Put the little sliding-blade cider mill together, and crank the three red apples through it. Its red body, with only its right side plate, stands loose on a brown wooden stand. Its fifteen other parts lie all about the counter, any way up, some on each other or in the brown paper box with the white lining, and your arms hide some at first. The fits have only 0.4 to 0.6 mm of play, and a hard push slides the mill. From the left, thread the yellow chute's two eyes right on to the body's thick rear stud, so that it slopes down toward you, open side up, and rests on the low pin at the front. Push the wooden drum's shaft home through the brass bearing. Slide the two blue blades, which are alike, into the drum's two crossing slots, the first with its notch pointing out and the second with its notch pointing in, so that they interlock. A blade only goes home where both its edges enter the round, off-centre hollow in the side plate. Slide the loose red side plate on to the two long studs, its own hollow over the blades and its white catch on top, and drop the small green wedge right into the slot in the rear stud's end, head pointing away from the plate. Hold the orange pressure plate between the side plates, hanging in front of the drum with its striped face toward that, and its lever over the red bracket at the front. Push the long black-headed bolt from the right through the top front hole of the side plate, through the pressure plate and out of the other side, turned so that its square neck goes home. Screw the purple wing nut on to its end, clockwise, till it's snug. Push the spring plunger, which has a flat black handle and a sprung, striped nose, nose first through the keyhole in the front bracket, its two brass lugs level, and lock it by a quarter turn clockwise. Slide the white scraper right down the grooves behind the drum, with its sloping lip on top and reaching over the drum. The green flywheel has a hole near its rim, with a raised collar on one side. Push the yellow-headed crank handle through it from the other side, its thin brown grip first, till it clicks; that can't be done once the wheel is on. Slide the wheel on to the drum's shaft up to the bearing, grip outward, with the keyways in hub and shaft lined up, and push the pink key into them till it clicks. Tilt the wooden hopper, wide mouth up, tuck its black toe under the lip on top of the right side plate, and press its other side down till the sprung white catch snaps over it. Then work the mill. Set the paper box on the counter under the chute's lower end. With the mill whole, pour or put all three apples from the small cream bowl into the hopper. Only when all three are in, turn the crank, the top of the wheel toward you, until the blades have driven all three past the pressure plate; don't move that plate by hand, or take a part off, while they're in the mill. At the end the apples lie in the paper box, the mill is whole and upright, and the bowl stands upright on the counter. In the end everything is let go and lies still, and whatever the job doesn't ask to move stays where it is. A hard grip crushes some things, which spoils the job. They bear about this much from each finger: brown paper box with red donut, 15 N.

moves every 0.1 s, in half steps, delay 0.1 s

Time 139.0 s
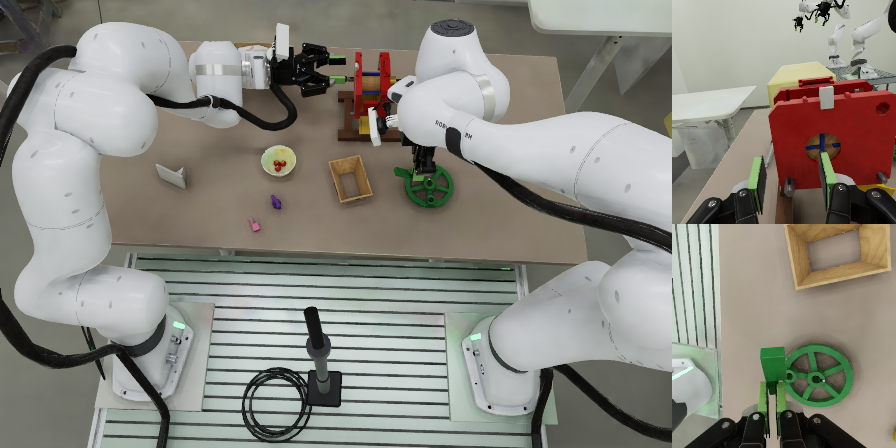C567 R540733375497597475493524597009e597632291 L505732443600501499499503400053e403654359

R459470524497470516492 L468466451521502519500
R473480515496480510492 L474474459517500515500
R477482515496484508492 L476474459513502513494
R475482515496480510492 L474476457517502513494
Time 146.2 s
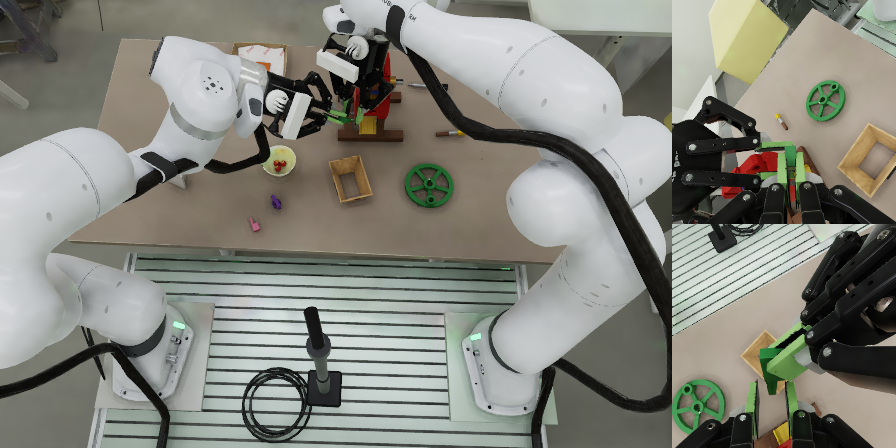C567 R506710395483588457415509552026e578638322 L501704390585553503464562430010e393634288

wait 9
R502494504
R502488506
R509470520500502498500
R513456529500504498500
R520462551500516498500 L488502509496498502491
R525478561500526496500 L479504519492494502491
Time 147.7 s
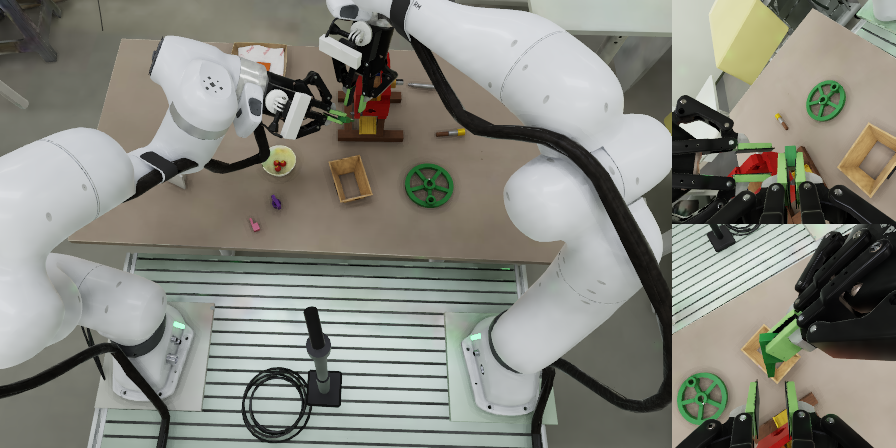C567 R508703402481589459419509557026e577639325 L500704391584554503464561429010e393634289

R516494541498518498500 L481502517494496502491
R512498537500516498500 L479504531490494502491
R514498543500522498500 L470508549482488505491
R521498553502526498500 L463508560482488505491
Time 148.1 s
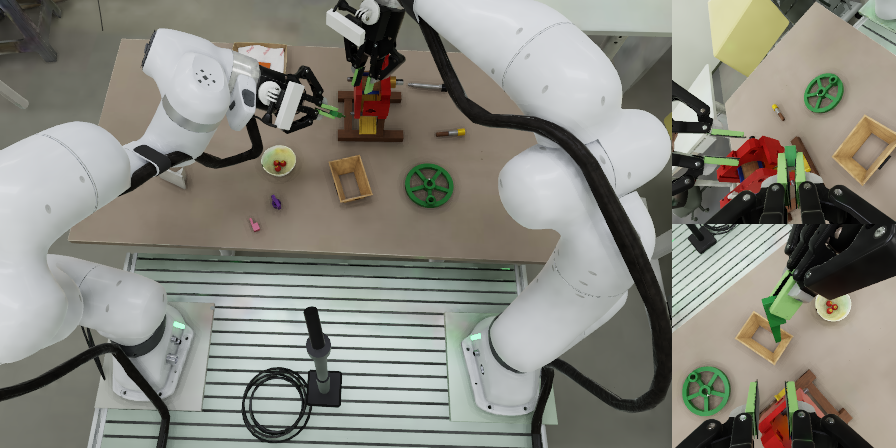C567 R512703411476590463429510570026e577641329 L494705398583556504468554422010e394634292

R520500551500524498500 L479510559480488507491
R514500549500524496500 L493514562480486507491
R516500551500526498500 L497516570480486507491
R520500551500526498500 L505520570480486507491
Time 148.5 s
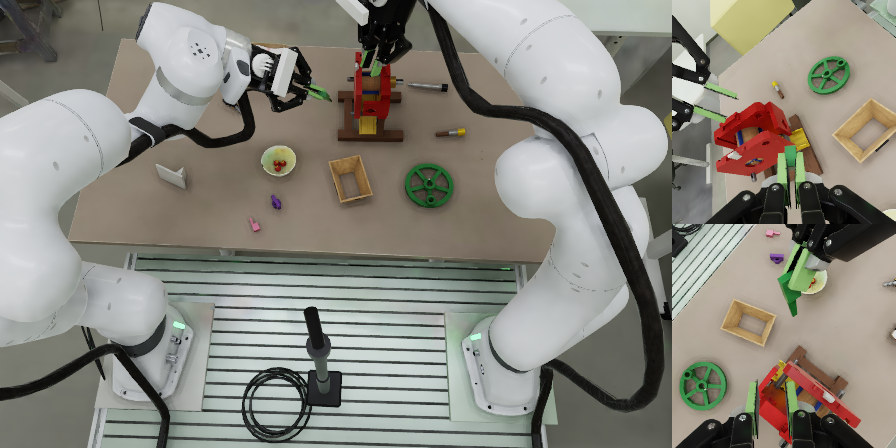C567 R516703422472590468443511582026e577643332 L490708411580560504474541412010e396633302

R518498549502524498500 L515520565480486507491
R516498549502524498500 L523520567480486507491
R509500532500516500500 L516514545488492505491
R511500529498514500500 L518514543488492505491
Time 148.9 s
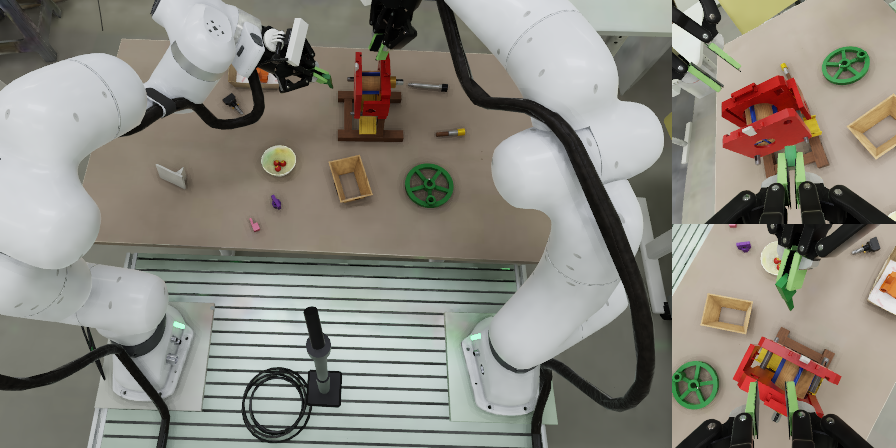C567 R520703431468591473456511589026e578644335 L493712422577564503480529406010e399634315

R512498539500520498500 L526518547484488505491
R519500553502524498500 L533528565482488507491
R514502533500516498500 L524522551488492505491
R511498531500516498500 L524518543488490505491
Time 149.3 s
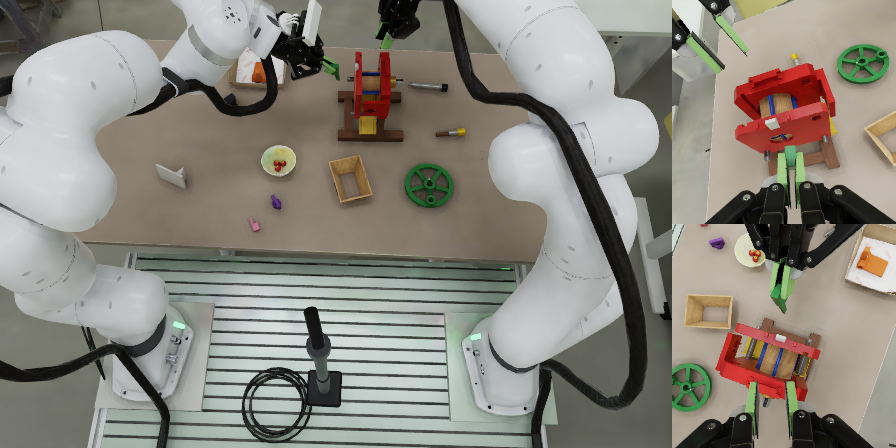C567 R523704439466592478469511595026e578646339 L497716432575567501486518403010e401637328

R512498539500520498500 L528520541484488505491
R518500545500520498500 L534530550484488505491
R513502531500516500500 L524526543488492505491
R507498524500512498500 L517518525492494504491
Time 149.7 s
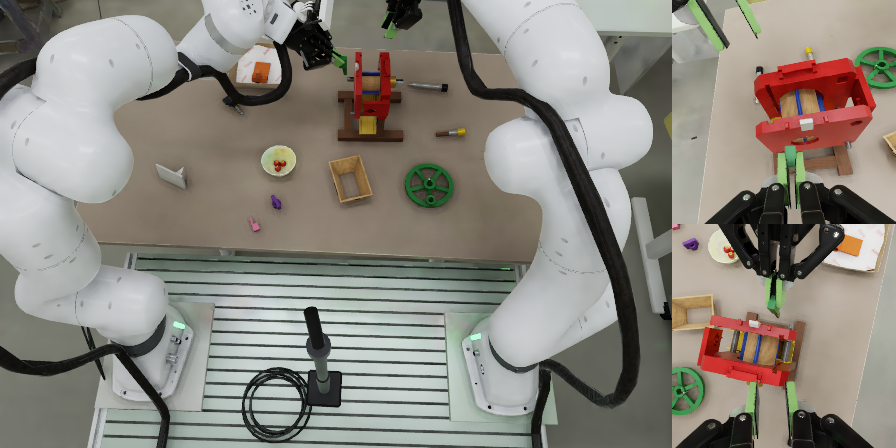C567 R526704446465592483483511598026e578648342 L502721441572569500493507400010e403641339

R507498520500510498500 L515514515492494502491
R507500520500508498500 L515522517494496500491
R507500516500508500500 L513520517496496502491
R505498512500506500500 L511512514
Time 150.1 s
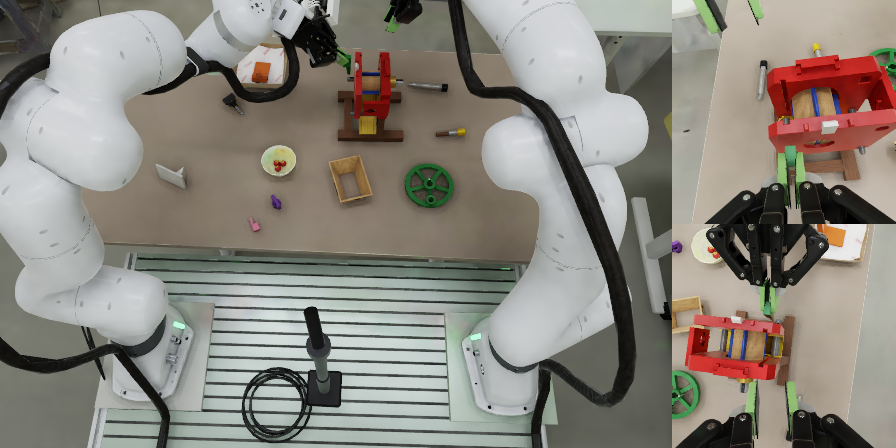C567 R528704451465593486490511599026e577650344 L504725444571570499497501400010e405644344

R504498510500504500500 L508508508498498502491
R502500506 L506512506
L506516504
L508514502
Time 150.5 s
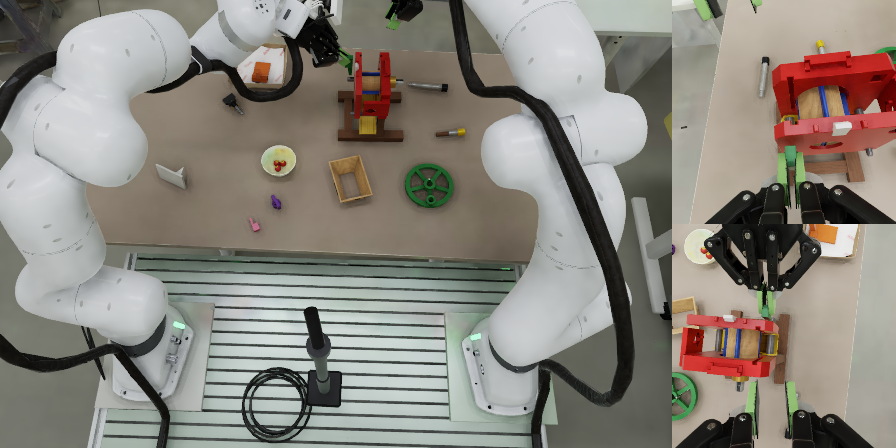C567 R528704452465593487492511599026e577650344 L505727445571571498497500400010e406645346

L506512502
L504508502
L504502502
hold
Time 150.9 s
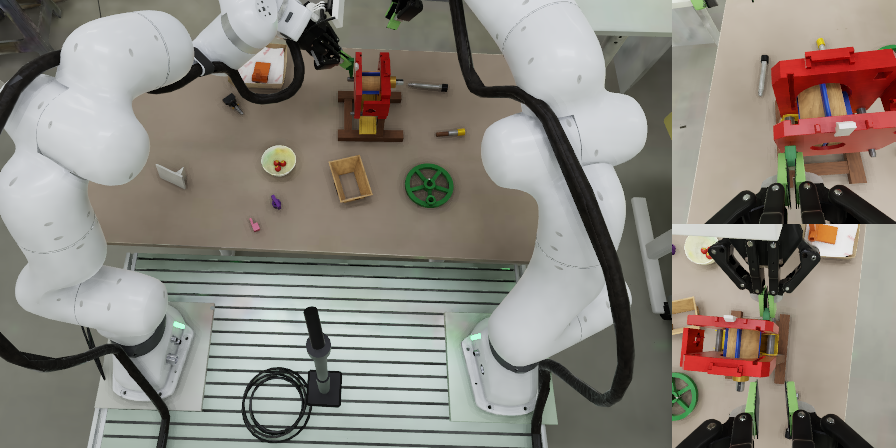C567 R528704452465593487492511599026e577650344 L506729445570571498497500400010e406646347

hold
hold
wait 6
L500500500500500498491
L500502500500498496491
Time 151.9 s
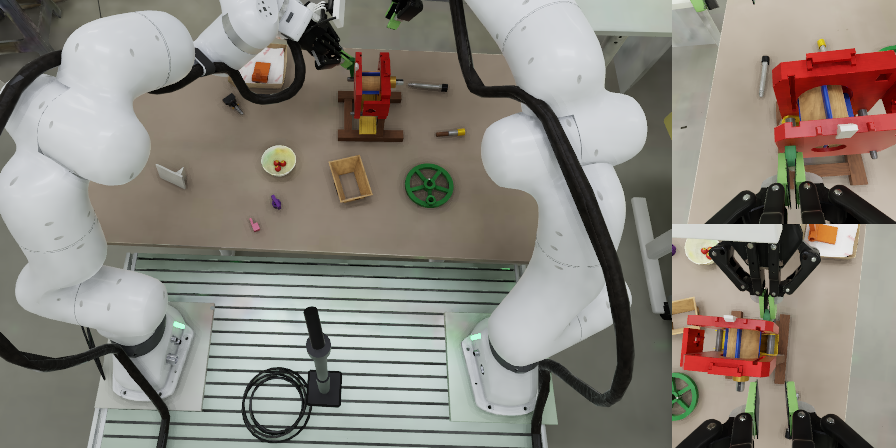C567 R528704452465593487492511599026e577650344 L506729445571571499498501400010e406646347

L498506500
L498506498
L500506498
L502508500
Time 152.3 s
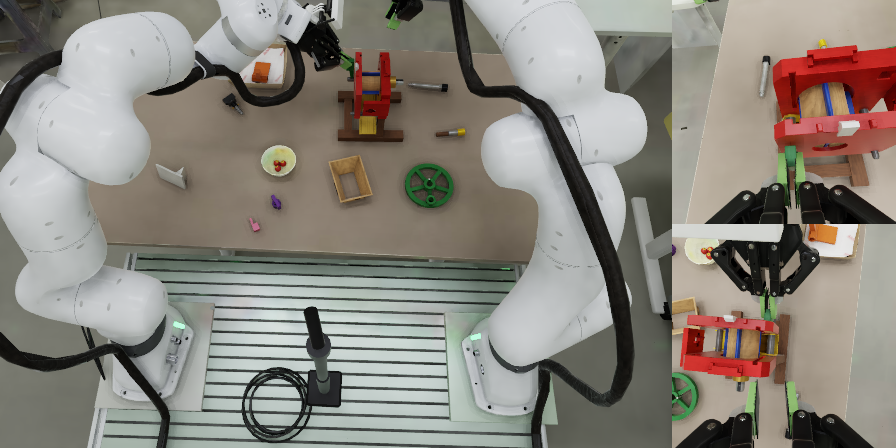C567 R528704452465593487492511599026e577650344 L506730445572570499498501400010e406646347

L502510500
L502508500
hold
hold
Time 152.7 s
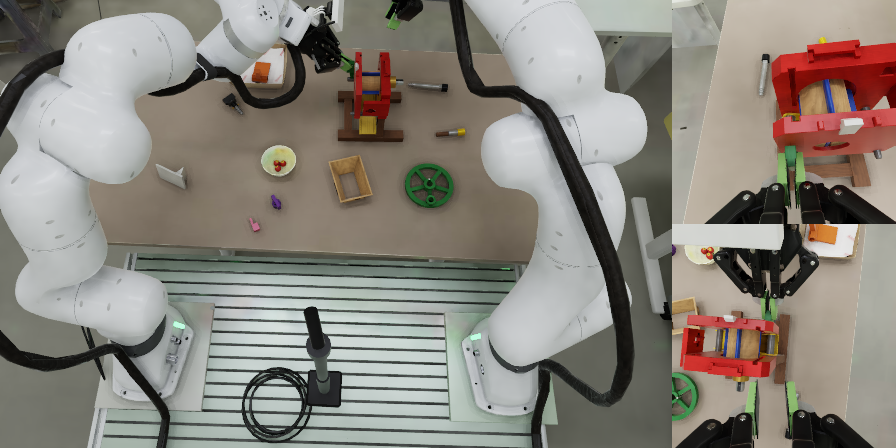C567 R528704452465593487492511599026e577650344 L506732445572570499498501400010e406646348

hold
hold
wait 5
L500500500498500498491
hold
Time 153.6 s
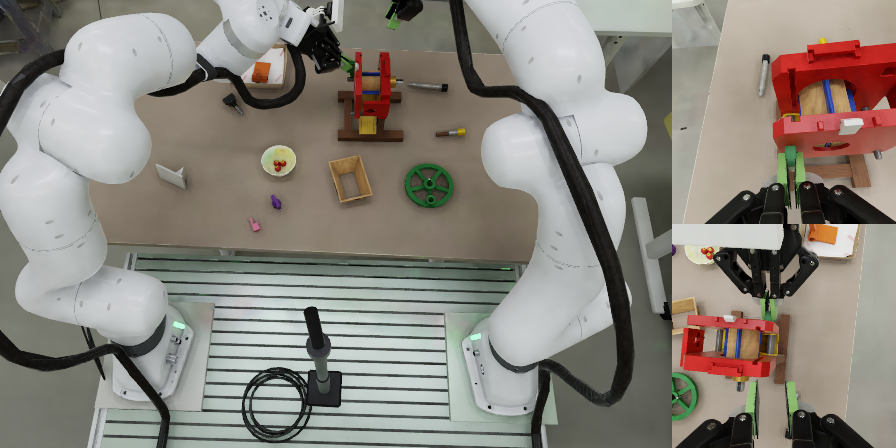C567 R528704452465593487492511599026e577650344 L506731445572569499499500400010e406646348

L500502500
L502504500
L502512500
L502518500
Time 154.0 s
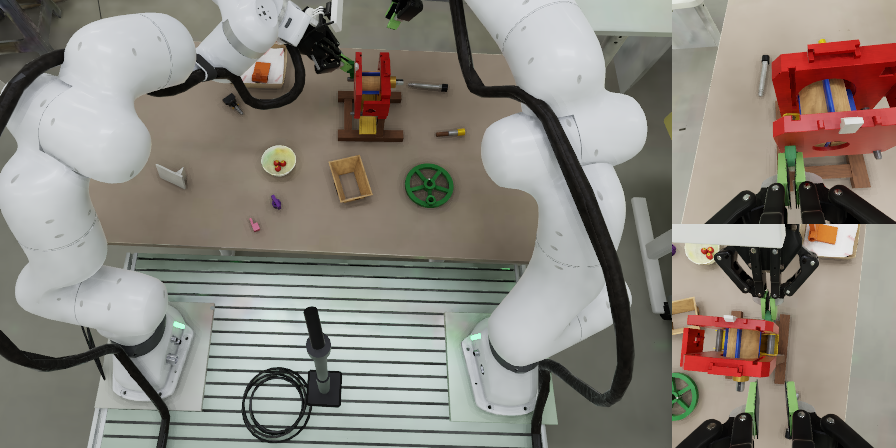C567 R528704452465593487492511599026e577650344 L506732445572569499498500400010e406646348

L502516500
L502512500
L502512500
L502516500
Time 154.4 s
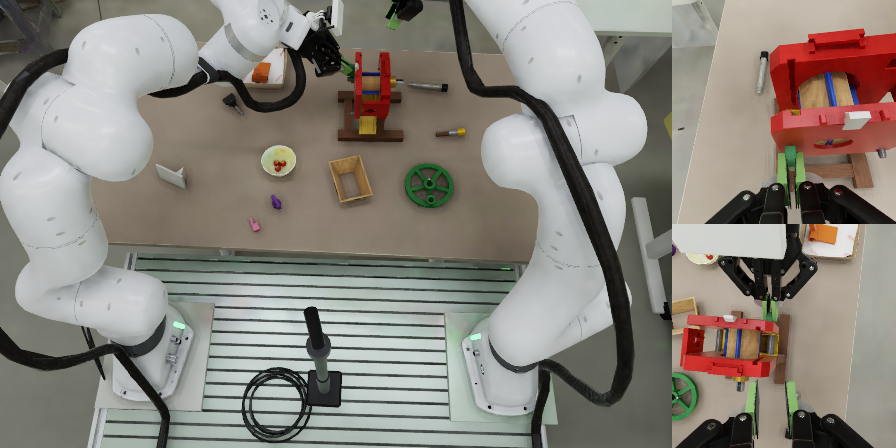C567 R528704452465593487492511599026e577650344 L506735445572569499498500400010e407647349

L502512500
L500506500
L500506500
L500506500
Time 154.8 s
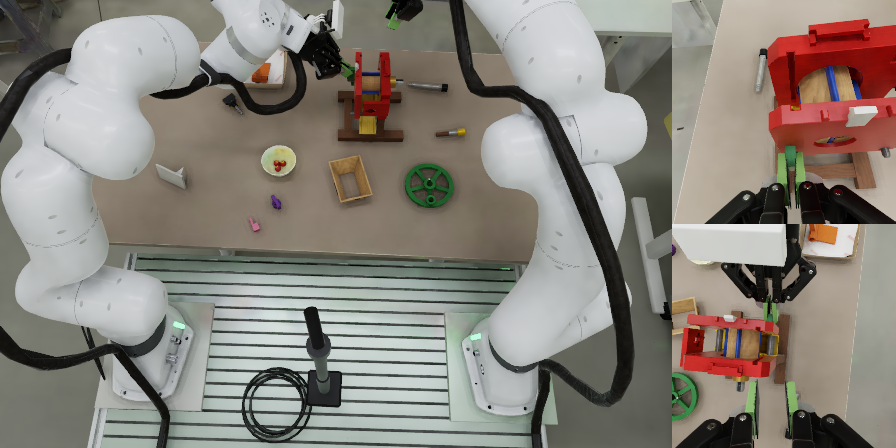C567 R528704452465593487492511599026e577650344 L507737445572569499498500400010e407648350

L500504500
L500504500
L500504500
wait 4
L500502500500502500516
L500502500500502500516
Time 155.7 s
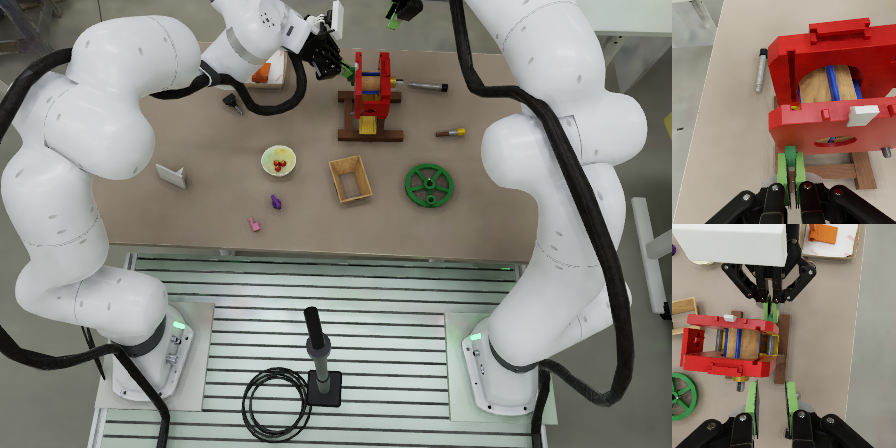C567 R528704452465593487492511599026e577650344 L507737445572569499498500400010e407648350

L500502500500500500516
L500496502500500500507
L500492500
hold
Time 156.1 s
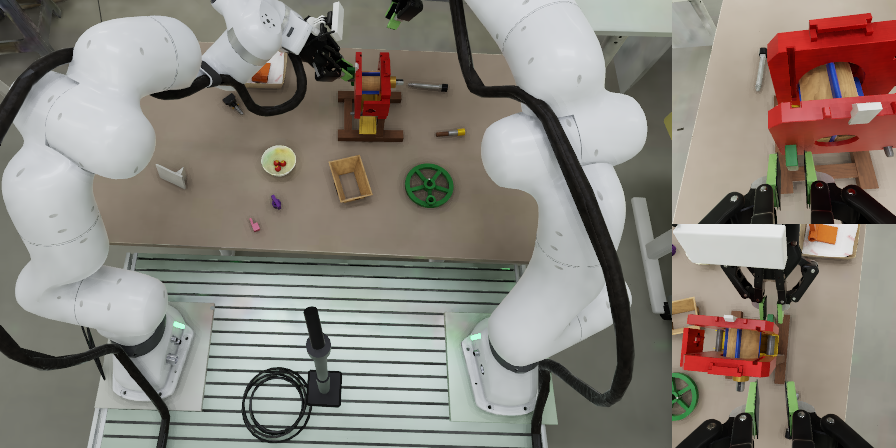C567 R528704452465593487492511599026e577650344 L507737445573569498498500400026e407648350

hold
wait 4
L496494500
L492490500
L470482495500502502500
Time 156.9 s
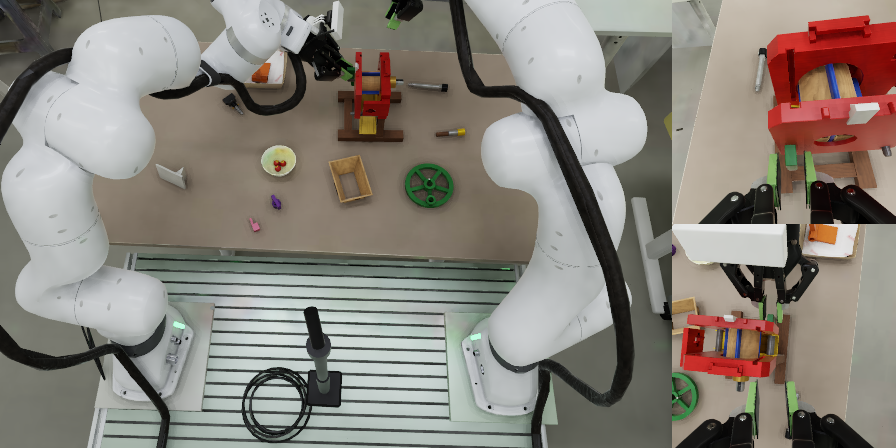C567 R528704452465593487492511599026e577650344 L506737445572569498498500400025e407647350

L449480488500502506500
L435486477500506510500
L434498467501508514500
L438508467501508514500
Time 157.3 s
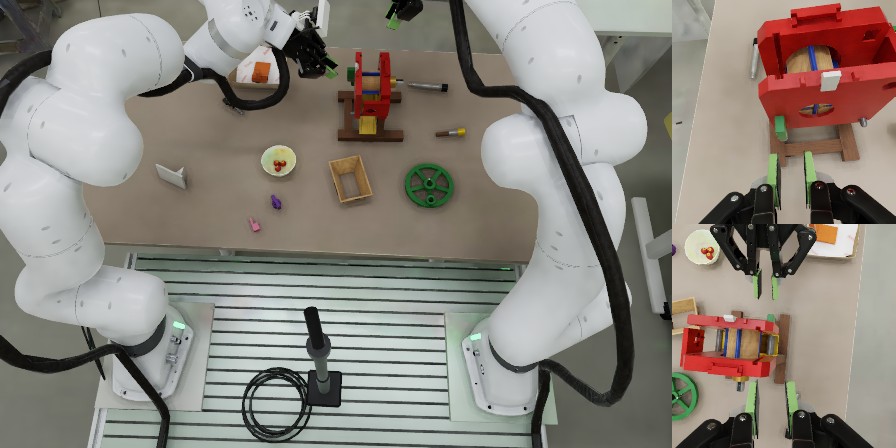C567 R528704452465593487492511599026e577650344 L496734442569573496495500400025e404644344

L436508469501508514500
L436508465501510514500
L434510465501510514500
L461506478500506508500
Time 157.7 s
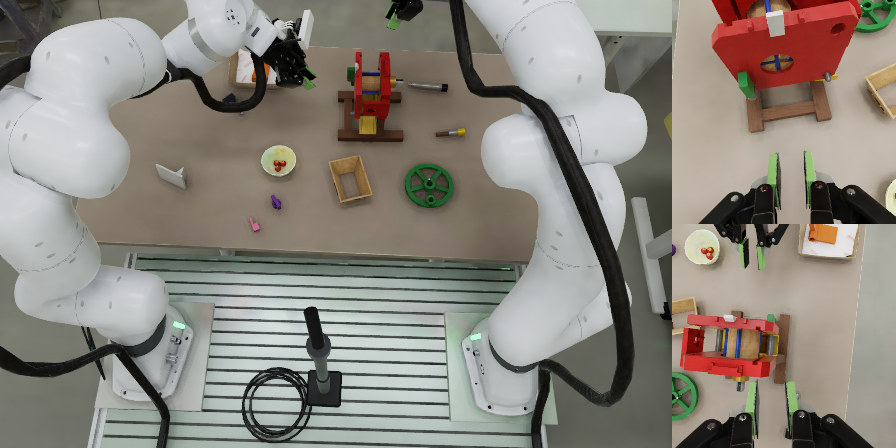C567 R528704452465593487492511599026e577650344 L483735436560580492488499401025e401640338

L461506478500504510500
L451510472501508512500
L432510463501508516500
L455504478500506508500
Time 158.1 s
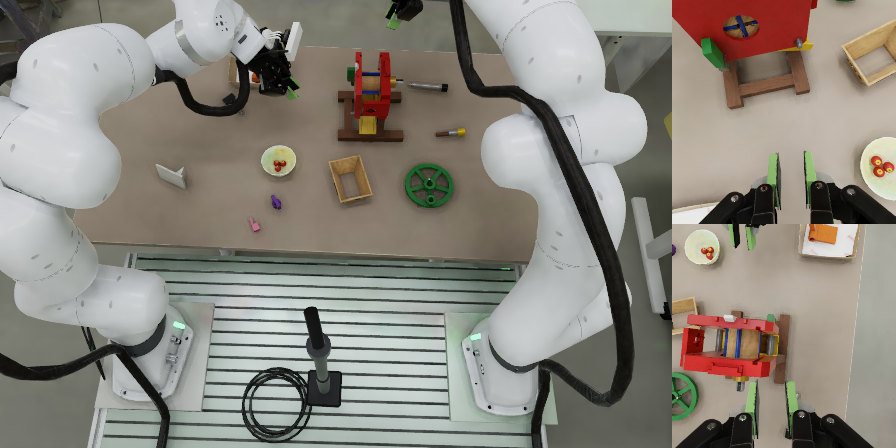C567 R528704452465593487492511599026e577650344 L471737429552585489483498401025e399638332

L461506478500506508500
L451512472501508512500
L430510465501510516500
L457502476500506510500
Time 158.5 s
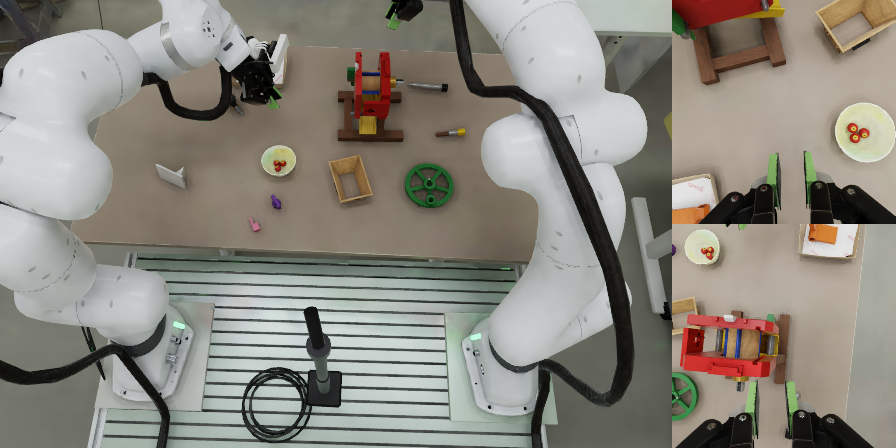C567 R528704452465593487492511599026e577650344 L462739424545589487479497402025e398636327

L461506478500506508500
L451512474501508512500
L432510465501510514500
L459502478500506508500
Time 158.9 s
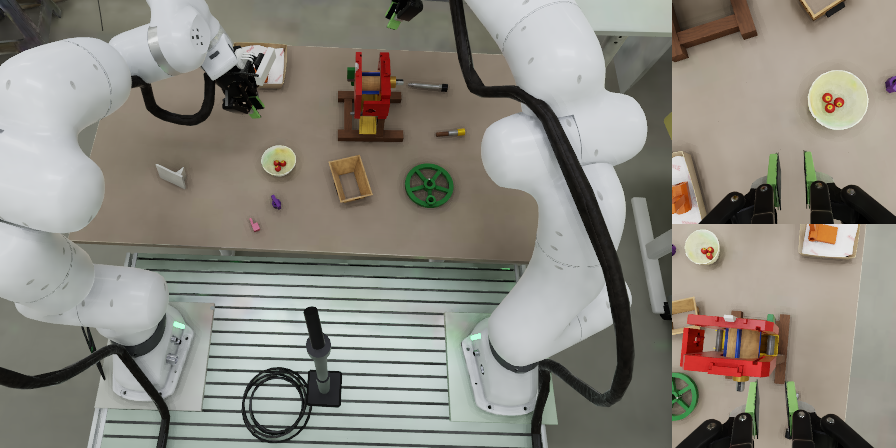C567 R528704452465593487492511599026e577650344 L452740419536592485474495404025e397635322

L461506478500506508500
L451510474501508512500
L432508465501508516500
L457502476502506510500
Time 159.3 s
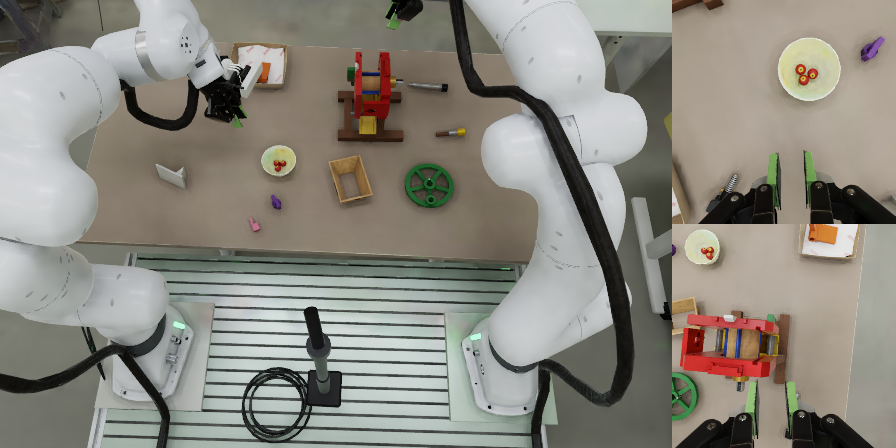C567 R528704452465593487492511599026e577650344 L441742414528595484470492405025e396634317

L461506478500506510500
L451512474501508512500
L432512465501510514500
L459504476502506508500
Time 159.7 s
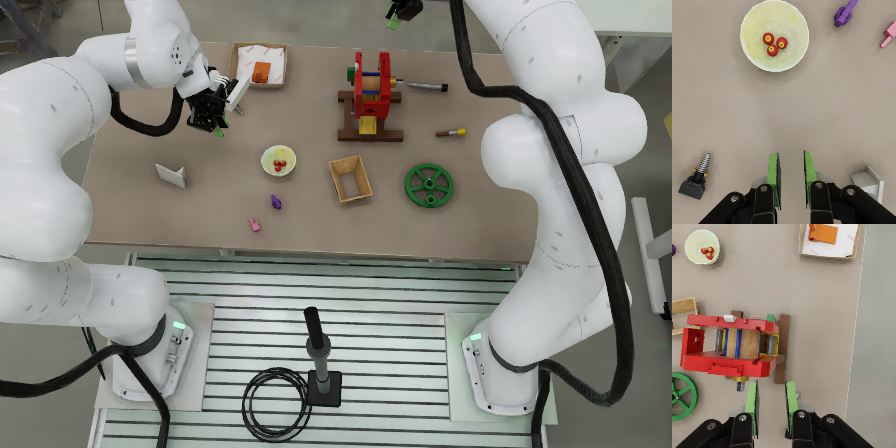C567 R528704452465593487492511599026e577650344 L431743408518597483466490406025e395633311

L461504478500506508500
L451508474501508512500
L432510465501510514500
L459504476502506508500
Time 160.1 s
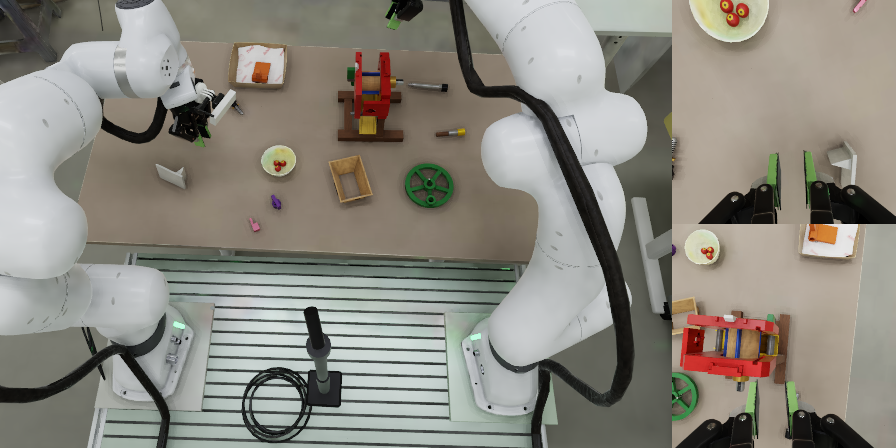C567 R528704452465593487492511599026e577650344 L418745401508598483462487409025e394633305

L463506478500506508500
L457510480501508512500
L449508474501508512500
L461502480500506508500
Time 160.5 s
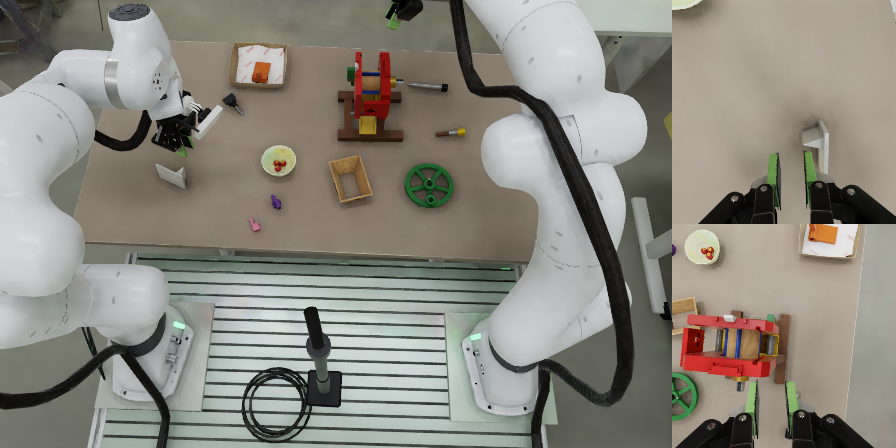C567 R528704452465593487492511599026e577650344 L410746397500599483459484410025e394633300

L475504487
L480504491500504504500
L482504491
L484502491502502504500
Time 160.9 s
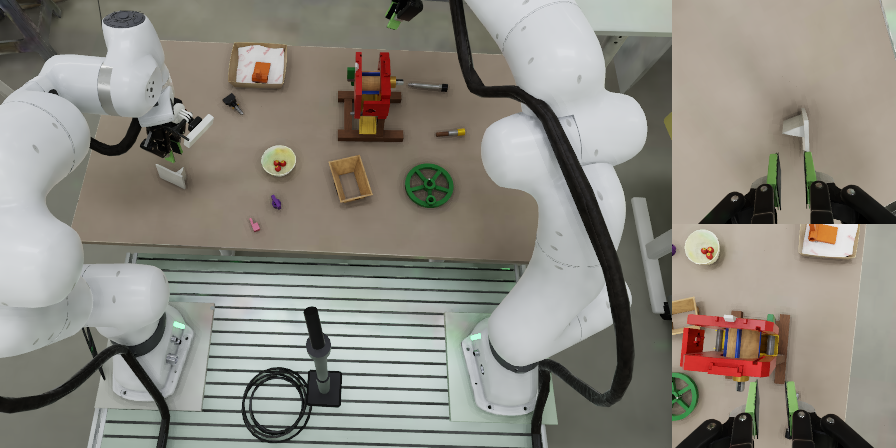C567 R528704452465593487492511599026e577650344 L405747394496598483457482411025e394633297

L486502493500502504500
L488504495
L488502495500502502500
L488502493502504502500
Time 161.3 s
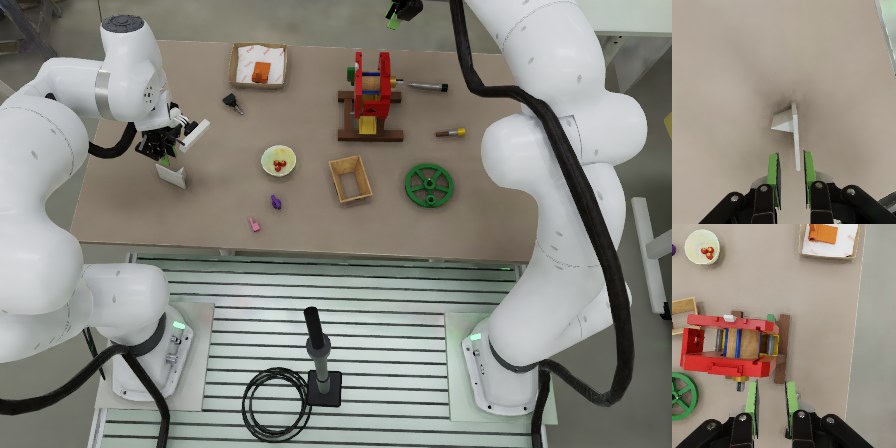C567 R528704452465593487492511599026e577650344 L402747393494598482457481412025e394633295

L490500494
L496502498
hold
hold
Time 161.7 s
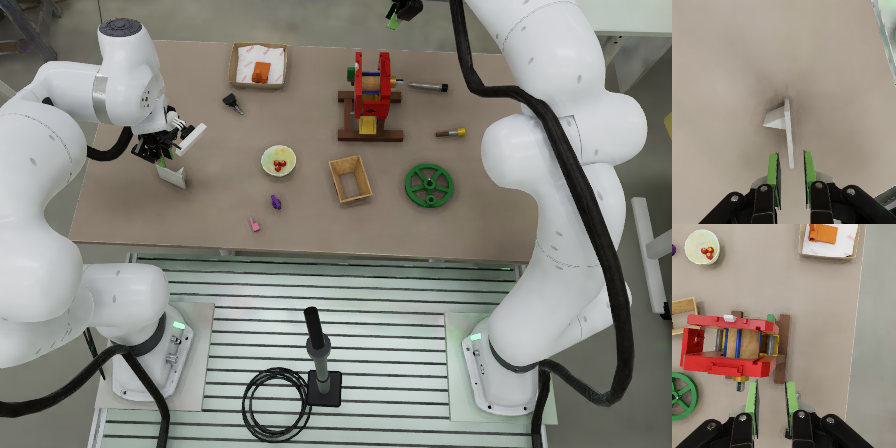C567 R528704452465593487492511599026e577650344 L401747392493598483456482412025e395634293

hold
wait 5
L500510498
L498518496
L498532496
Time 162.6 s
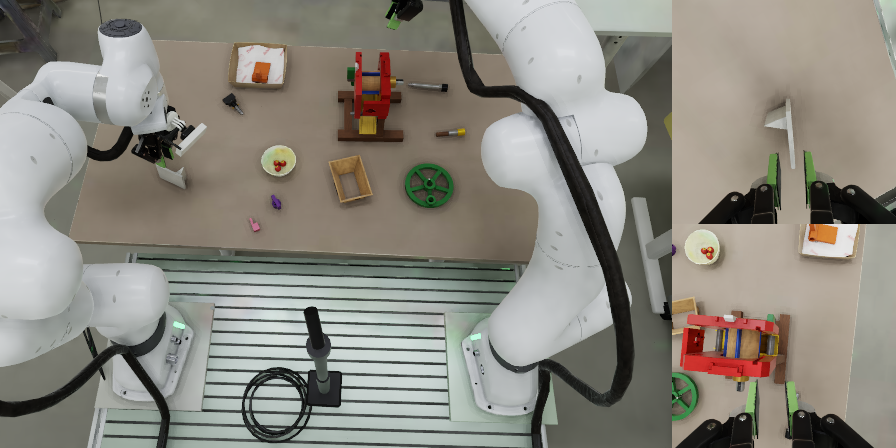C567 R528704452465593487492511599026e577650344 L401748392493598483456482412025e395633294

L498534496
L498532496
L498520496500502502500
L498514496
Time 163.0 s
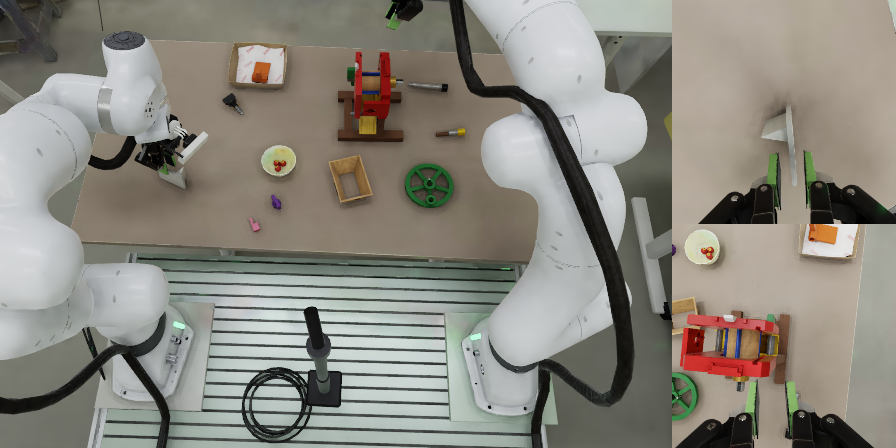C567 R528704452465593487492511599026e577650344 L400755391493598483455482412025e394633296

L500514498
L500516498
L500516498
L500510498
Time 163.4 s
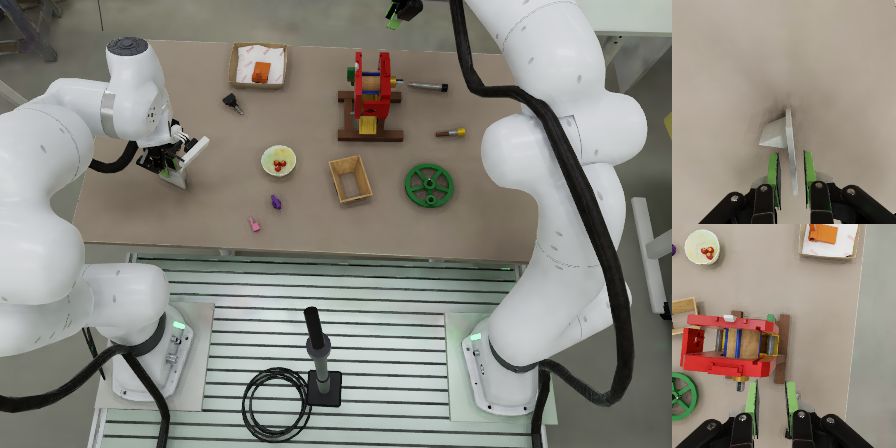C567 R528704452465593487492511599026e577650344 L400758391492598483455482413025e395633298

L498510498
L498510498
L500508498
hold
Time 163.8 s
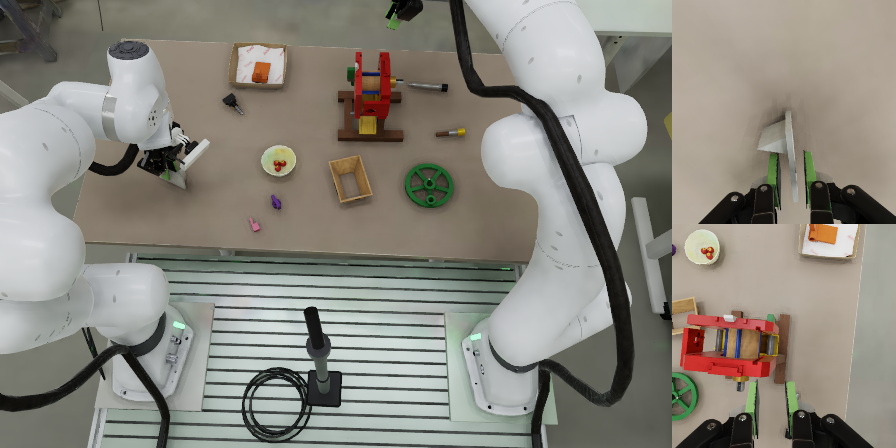C567 R528704452465593487492511599026e577650344 L400760390492598483455482413025e395633299

hold
hold
hold
hold
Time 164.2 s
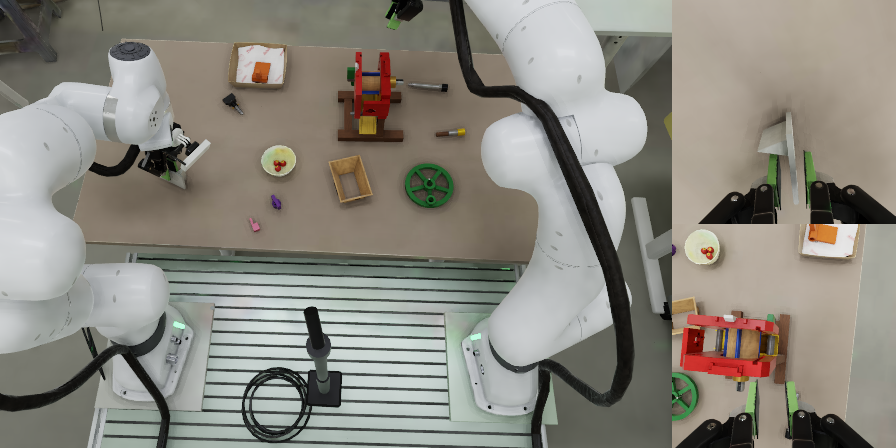C567 R528704452465593487492511599026e577650344 L400760390492598483455482413025e395633299

hold
L498500500502500500475
L498500500502500500475
L500500498500500500478
L502500500500500500488
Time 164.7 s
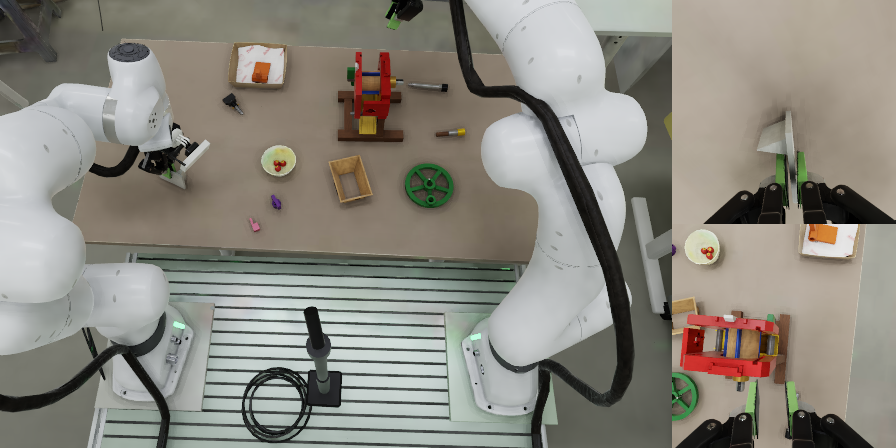C567 R528704452465593487492511599026e577650344 L400760390492598484455482412006e395633298

L500500500500500500495
L500500500500500500495
L500500500500500500495
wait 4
L500494500
L500490500
L500468500
L500450498
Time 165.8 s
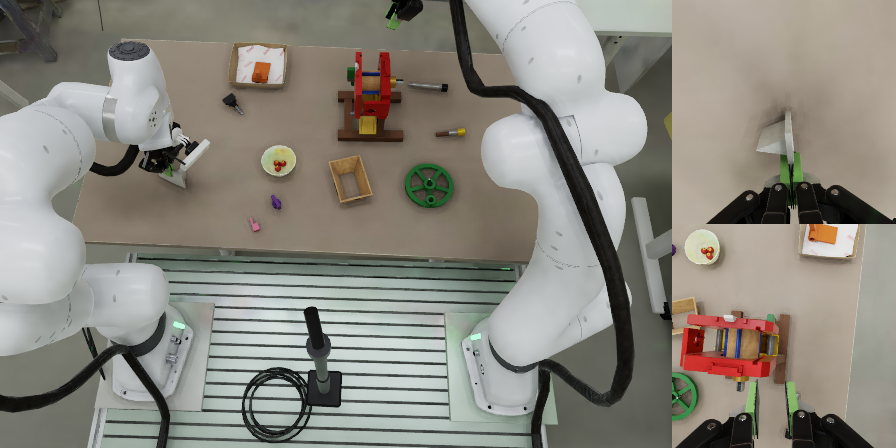C567 R528704452465593487492511599026e577650344 L400758390492598484455482412005e395633297

L500444498
L502454496
L502478498
L502494498
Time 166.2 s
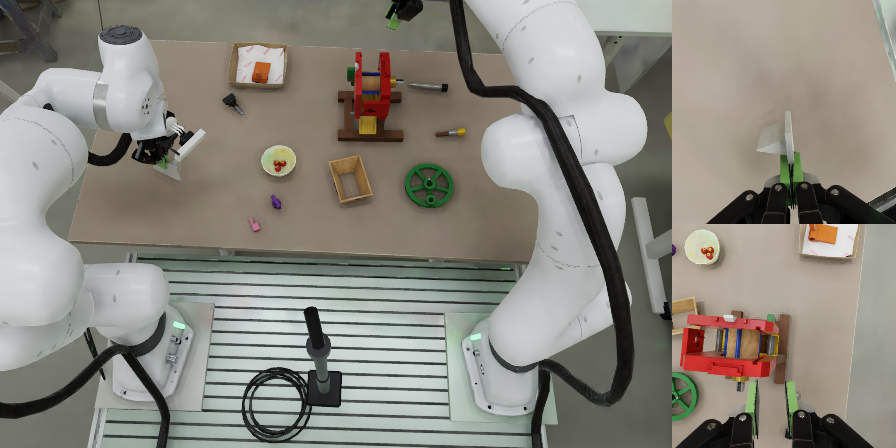C567 R528704452465593487492511599026e577650344 L399748390491598484455482412005e395634292

hold
hold
hold
hold
hold
